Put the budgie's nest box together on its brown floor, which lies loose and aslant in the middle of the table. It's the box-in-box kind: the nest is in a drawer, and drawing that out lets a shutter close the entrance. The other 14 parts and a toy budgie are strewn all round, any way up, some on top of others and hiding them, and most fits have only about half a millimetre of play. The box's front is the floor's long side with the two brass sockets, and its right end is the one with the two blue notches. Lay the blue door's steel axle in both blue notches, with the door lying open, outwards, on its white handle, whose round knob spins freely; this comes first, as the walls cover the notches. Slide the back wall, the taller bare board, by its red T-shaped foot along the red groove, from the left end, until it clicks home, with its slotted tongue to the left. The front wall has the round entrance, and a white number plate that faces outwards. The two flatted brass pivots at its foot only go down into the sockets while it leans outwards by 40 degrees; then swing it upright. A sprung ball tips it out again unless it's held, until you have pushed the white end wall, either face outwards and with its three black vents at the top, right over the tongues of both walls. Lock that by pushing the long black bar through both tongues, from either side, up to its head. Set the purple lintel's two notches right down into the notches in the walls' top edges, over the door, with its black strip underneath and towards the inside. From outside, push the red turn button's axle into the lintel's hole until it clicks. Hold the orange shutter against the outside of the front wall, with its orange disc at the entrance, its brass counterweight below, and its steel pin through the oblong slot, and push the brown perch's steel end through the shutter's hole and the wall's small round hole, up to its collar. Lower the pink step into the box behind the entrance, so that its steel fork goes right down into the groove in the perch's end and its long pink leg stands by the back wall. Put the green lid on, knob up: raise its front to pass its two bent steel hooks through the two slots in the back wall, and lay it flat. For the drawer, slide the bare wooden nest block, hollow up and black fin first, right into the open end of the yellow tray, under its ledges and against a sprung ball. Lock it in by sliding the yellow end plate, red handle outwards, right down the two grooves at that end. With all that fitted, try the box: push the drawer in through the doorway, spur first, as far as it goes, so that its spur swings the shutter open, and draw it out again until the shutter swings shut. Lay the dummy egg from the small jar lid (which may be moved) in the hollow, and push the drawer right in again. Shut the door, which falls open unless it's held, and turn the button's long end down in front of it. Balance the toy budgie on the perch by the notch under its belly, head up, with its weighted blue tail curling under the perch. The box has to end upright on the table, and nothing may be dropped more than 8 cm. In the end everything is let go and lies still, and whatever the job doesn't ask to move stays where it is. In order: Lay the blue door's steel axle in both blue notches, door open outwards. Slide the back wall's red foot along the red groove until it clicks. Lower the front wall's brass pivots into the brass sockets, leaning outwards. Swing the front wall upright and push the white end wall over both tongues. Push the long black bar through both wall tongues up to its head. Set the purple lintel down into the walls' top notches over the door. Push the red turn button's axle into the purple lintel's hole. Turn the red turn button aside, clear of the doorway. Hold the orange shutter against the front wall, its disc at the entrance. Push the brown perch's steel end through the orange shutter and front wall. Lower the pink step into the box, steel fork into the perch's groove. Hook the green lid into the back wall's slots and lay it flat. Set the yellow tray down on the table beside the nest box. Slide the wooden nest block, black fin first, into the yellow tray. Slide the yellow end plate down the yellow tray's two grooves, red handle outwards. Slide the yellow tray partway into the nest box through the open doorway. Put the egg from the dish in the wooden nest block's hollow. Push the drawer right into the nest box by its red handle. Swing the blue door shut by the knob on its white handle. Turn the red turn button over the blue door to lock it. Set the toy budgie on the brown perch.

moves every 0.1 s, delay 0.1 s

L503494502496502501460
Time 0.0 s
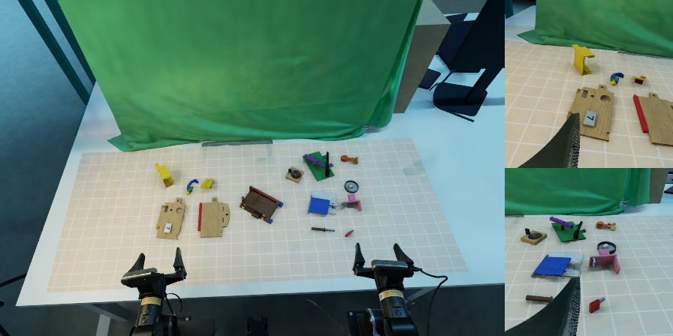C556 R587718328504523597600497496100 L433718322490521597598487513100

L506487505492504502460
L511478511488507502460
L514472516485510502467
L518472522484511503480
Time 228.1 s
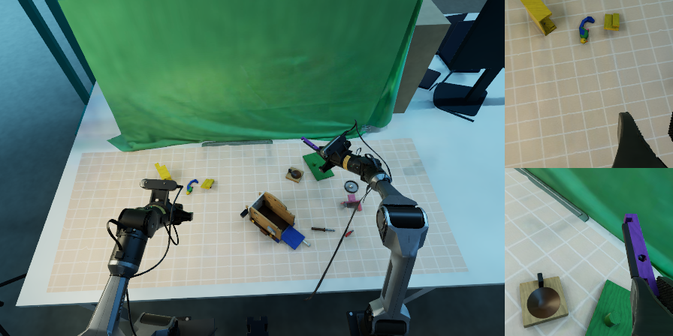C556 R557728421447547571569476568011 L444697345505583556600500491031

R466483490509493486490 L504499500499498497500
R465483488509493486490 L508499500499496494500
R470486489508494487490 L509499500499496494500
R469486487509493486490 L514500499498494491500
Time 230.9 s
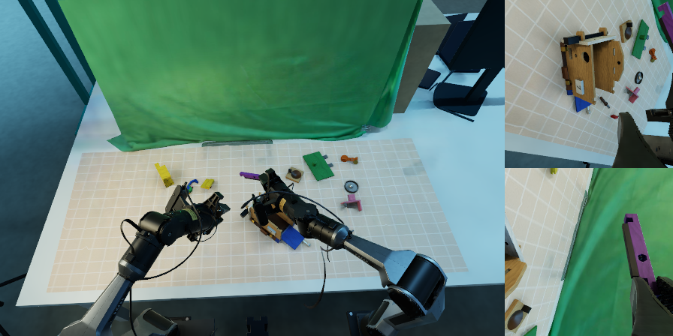C556 R506698371452539578471409528011 L480690339547573550550432553031

R495493467510494484490 L522504491487493487500
R497493460512493481490 L527503489485491484500
R497492458513492480490 L529504488483490483500
R501493459514493480490 L529505488483490484500
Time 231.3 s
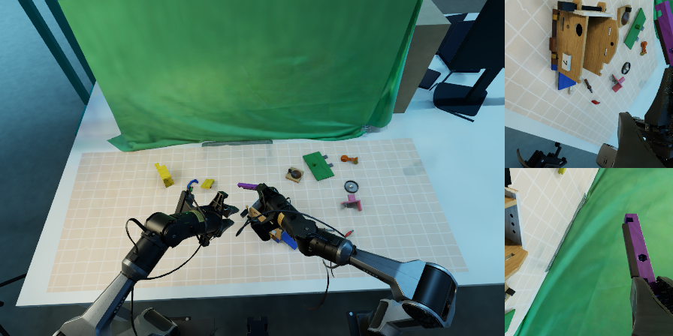C556 R505694360452537580454412513011 L487689337554570546533432565031

R504494460514493480490 L529506488482491485500
R507495462514493479490 L528508489483492486500
R509494463515493478490 L527509490484493488500
R511495466514494479490 L524513493487495491500
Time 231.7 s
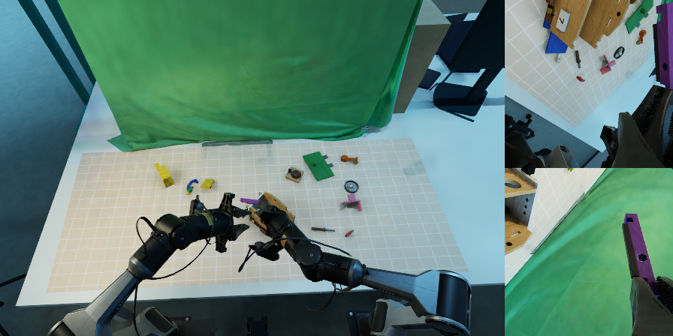C556 R506692346452534581436423495011 L496689334563566541513439578031

R512497471512495482490 L520514496491496494500
R511499477510496485490 L516514497494498497500
R510501482508496487490 L510511498496499499500
R508501485507497489490 L505509498497500500500
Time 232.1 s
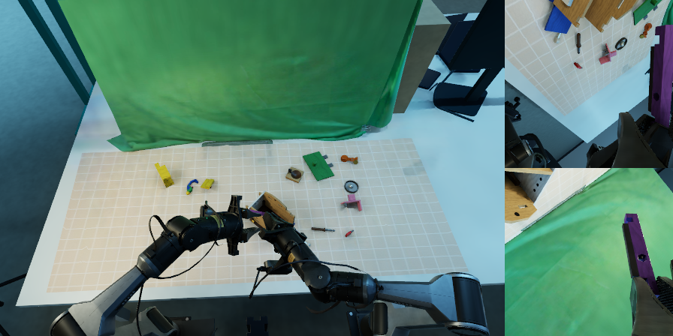C556 R510690337453531582425437480011 L502691333566564539505445583031

R507501488506498490490 L503509498
R506501490505498492490 L502509498
R504501493504499494490 L502508498
R504503494504499494490 L502508498
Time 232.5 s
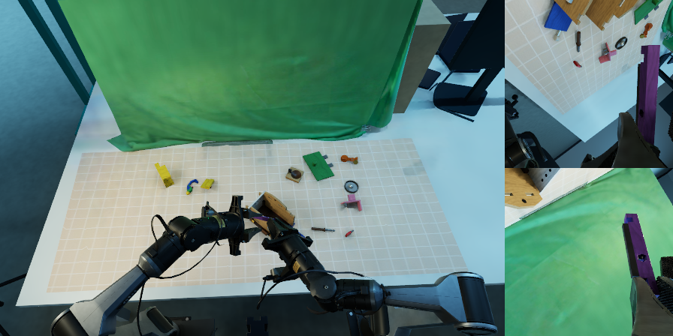C556 R513689334453530583420446474011 L503691333566564539503446584031

R504504493504499494490 L501506498
R505505493505498494490 L501504498
R504503494505498494490
R502501496504499496490
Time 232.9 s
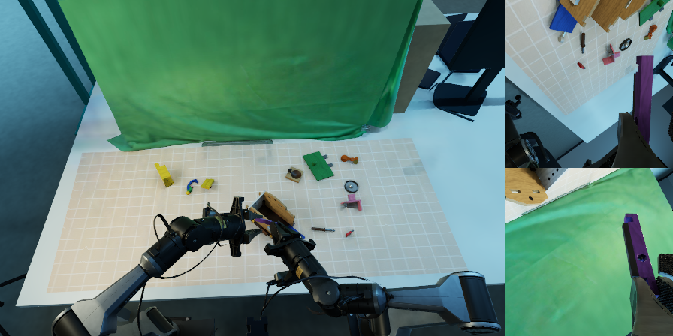C556 R514691332453529583418450471011 L503693333566565537505447585031

R500500498502499497490
hold
hold
hold
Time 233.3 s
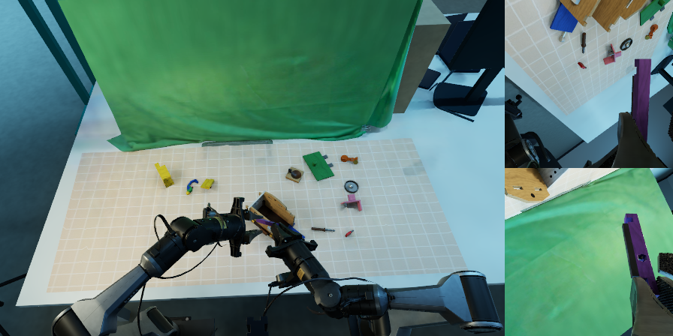C556 R515691331453529583418452470011 L503693333566565537505447585031

hold
L505503504501500501500
L510506507502499502500
L512509509502499502500
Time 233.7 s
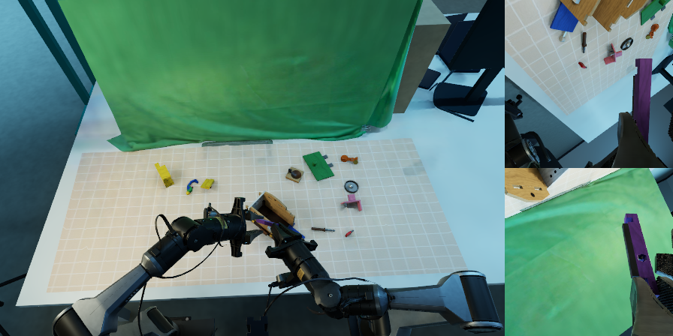C556 R515691331452529583418452469011 L504693333566565537505447585031

L511509509
L508505507
L507504506
L506504505
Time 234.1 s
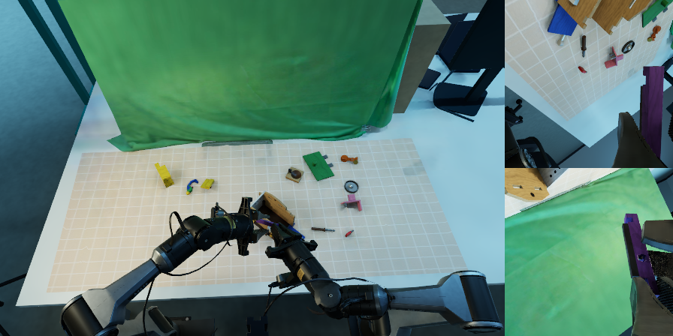C556 R515691331452529583418453469011 L508697335565566538506446584031

L506504505
L505504504
L505504504
L505504504
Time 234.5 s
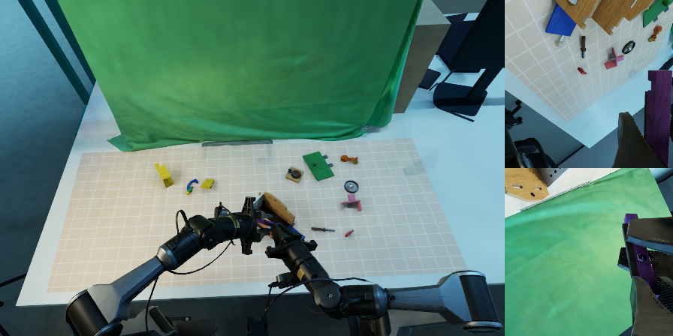C556 R515691331453529583417453469011 L510699336565566538506446584031

L503503504
L502502503
L500500501
hold
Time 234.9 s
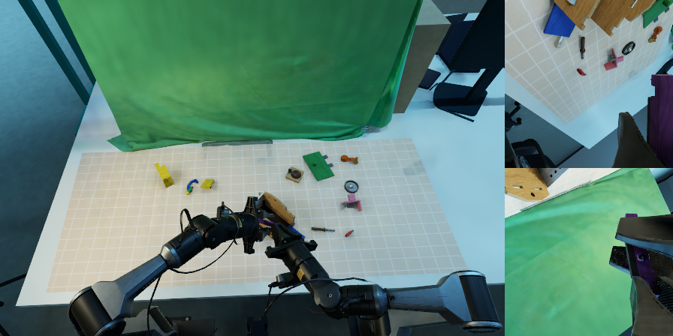C556 R515691331453529583417453469011 L511700337565566538506446584031

hold
hold
L499499501500500500469
L499500501500500500469
L500499500500500500483
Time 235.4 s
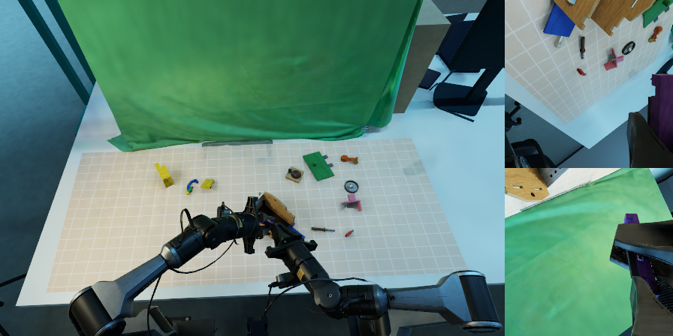C556 R515691331453529583417453469011 L511700337565566538506446584013

L499499501500500500492
L500500501500500500492
L499500501500500500492
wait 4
R500500500500500500514
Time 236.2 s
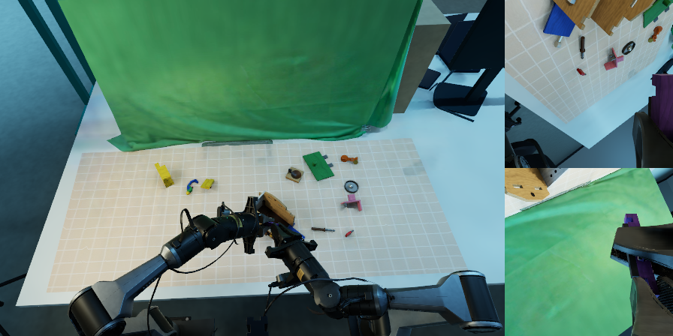C556 R515691331453529583417453469011 L511700337565566538506446584009

R500500500500500500513
R500500500500500500509
hold
hold
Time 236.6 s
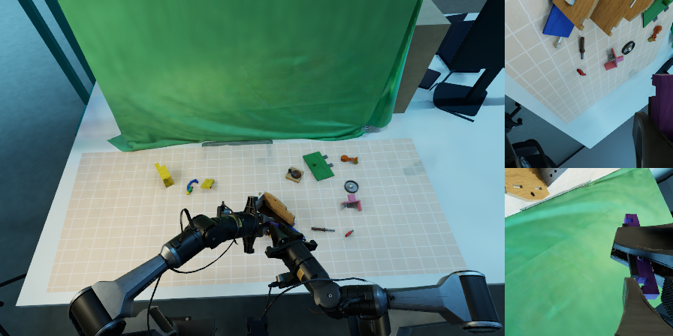C556 R515691331453529583417453469023 L511700337565566538506445583009

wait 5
R504498492
R507496483500500499500
R513494477499500499500
R518493476497500500500
R523497487491504504500
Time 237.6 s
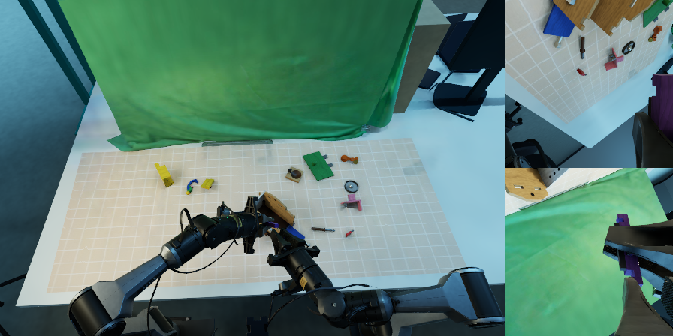C556 R516689325452528583417454467023 L511700337565566538506446584009

R527502497486508507500
R528506506483512510500
R527507510482514512500
R525506512482516513500 L502501501502503503492
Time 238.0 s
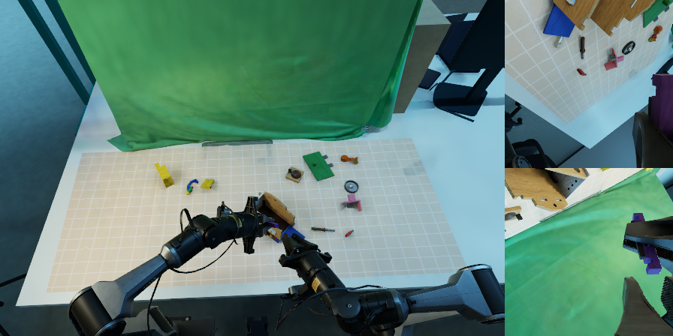C556 R524690324456537582418447480023 L511700337565566538506446584009

R524506512482517514500 L503501503504506505492
R522506510483518515500 L506502505508510508492
R522506510484518516500 L508503506511514511492
R521506509485518516500 L509504507513516512492
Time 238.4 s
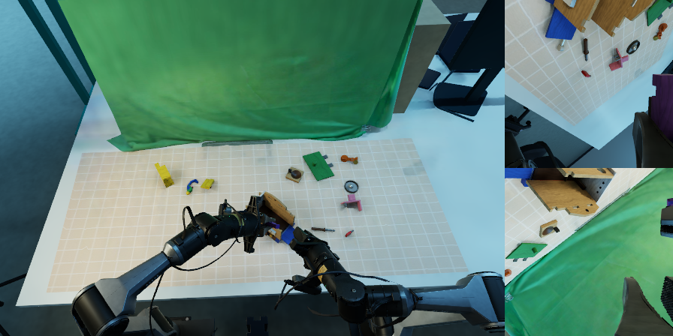C556 R532693328467548582423437506023 L512701338564568536514444582009

R520505509485518516500 L509505507513518514492
R518504507486518517500 L509505507514519514492
R517503506486518517500 L509505507514519514492
R516503506487519518500 L509506507514519514492
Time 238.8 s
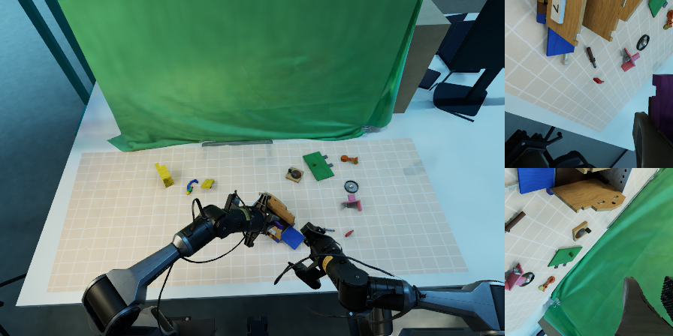C556 R539696331478557579435431532023 L515703340560573533535439571009

R516503506488519518500 L509507507514520514492
R515502505489519518500 L509507507514520514492
R513501504489519518500 L509507507513520514492
R512500504490519519500 L509508507513520514492
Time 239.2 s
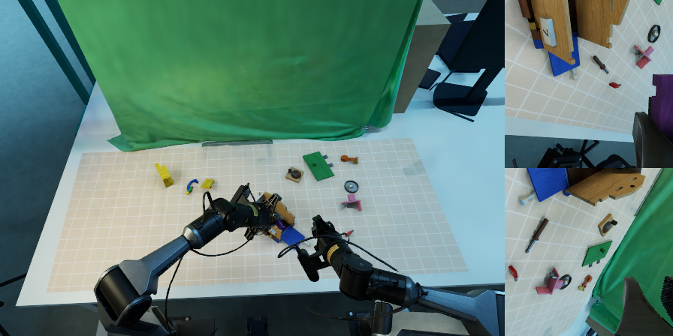C556 R545698334486565575454429553023 L517706343556577530557438554009

R511500504490519519500 L509508507513521514492
R511500504491519519500 L508509507513521514492
R509499504492519519500 L508509507513521514492
R508498505493519519500 L507509507512521513492
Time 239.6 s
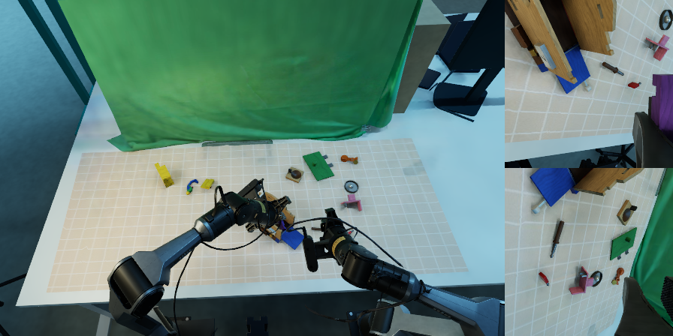C556 R549700335491571570476430568023 L519708345551582528573442536009

R507497505493519520500 L507509508512521513492
R507497505493519520500 L507510508512521513492
R506497506494519520500 L507510508512521513492
R505496506495520520500 L507511508511522514492
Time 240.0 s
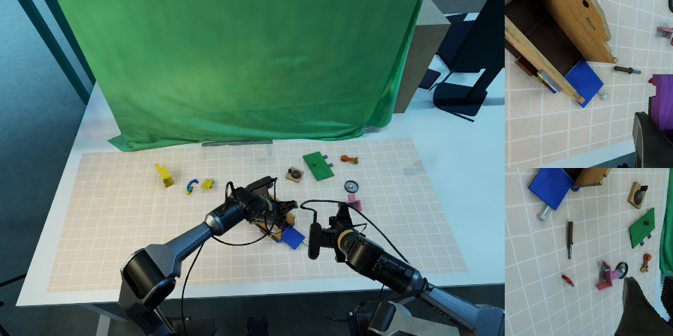C556 R554700336495576565503436576023 L521712348545585526586451513009

R504496507496520520500 L507511508511522514492
R504495507496520520500 L506512508510522514492
R504495508496520519500 L506513508510522513492
R504494509497520519500 L506514508510522513492
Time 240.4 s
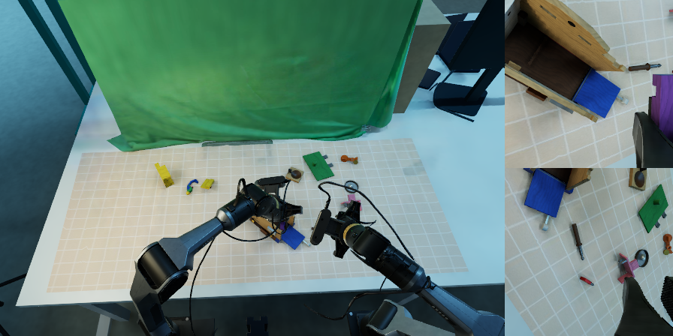C556 R557700338496580559534445577023 L523717351537590524593465486009

R504493509497520519500 L506514508509522513492
R505493510498520520500 L505515508509522513492
R505492510498520520500 L505516507508522513492
R505491511499520520500 L504516507508521512492
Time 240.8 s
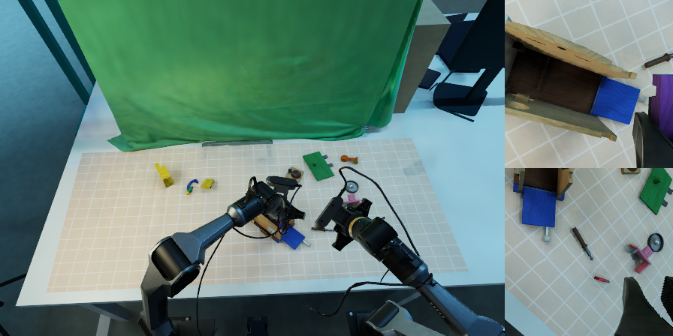C556 R561700340495583556559457569023 L524723353530593523591480463009

R505490511500520519500 L504516506507520512492
R505490512500520519500 L503516506506518511492
R505489513501520519500 L503517505505517510492
R505489513501519518500 L502517504504513508492
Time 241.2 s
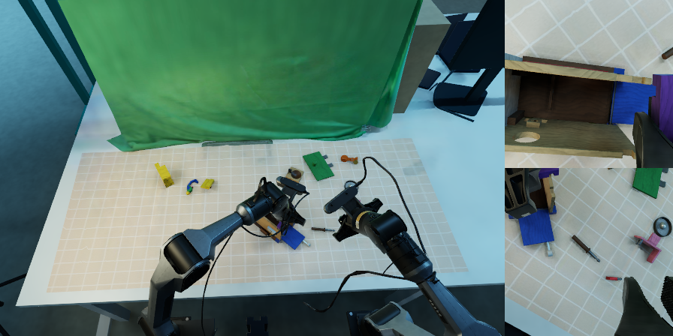C556 R563699341494584554577470557023 L525728355524595522584491447009

R504489512502517516500 L502516503503510506492
R503489511502514514500 L502512502502507505492
R501491510503510511500 L502507502502506503492
R502491510503509510500 L503502502502504501492
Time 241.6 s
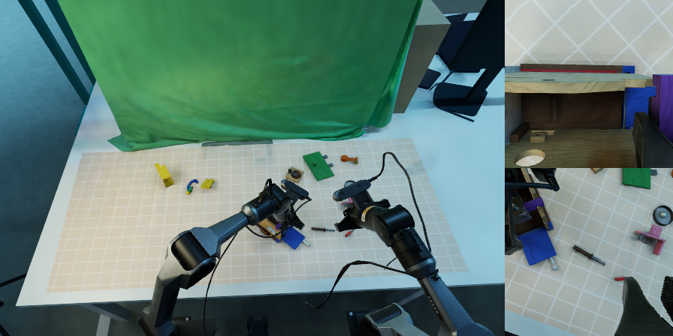C556 R566697344491584553590484540023 L525735356518596520578498438009

R502490510503509510500 L502499501502503501492
R503489511503511511500 L502498501502502500492
R503490511503511511500 L502498501
R504490510503511510500 L502498501
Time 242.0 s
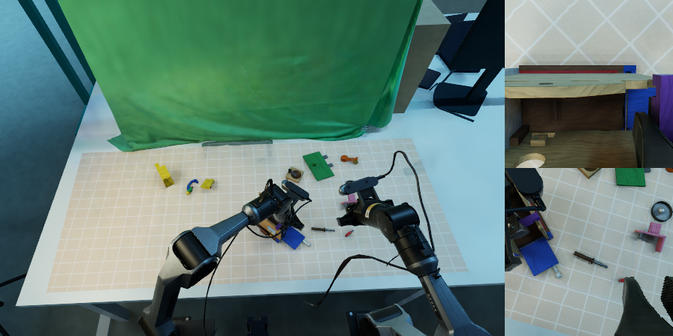C556 R568696346490584553595491531023 L525735356518596520577499436009

R501491509504507508500 L502498501
R499492508504505505500 L502498501
R498492507504502504500 L502498501
R498493506504502503500 L502498501
